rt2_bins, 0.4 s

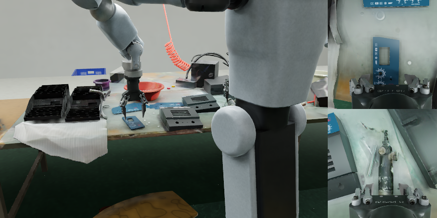R 424 -297 51, 18 -12 -98, -57 -82 -1, 55. L 502 197 32, 0 0 -100, -10 -99 0, 77. Camera -522 625 449, 82 -46 -32, -49 -87 0

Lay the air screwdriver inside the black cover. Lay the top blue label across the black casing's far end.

0 131 127 116 128 128 128 121 130 128 122 128 128 128 64
